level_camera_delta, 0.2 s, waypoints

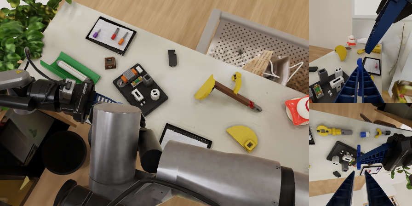R -93 575 162, -13 88 45, -96 -22 17, 21. L -110 628 178, 99 -3 -15, -15 -8 -98, 7. Camera 758, 0 96 29, 100 0 0

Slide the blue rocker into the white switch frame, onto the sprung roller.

R500500500500500500501 L500500500500500500493
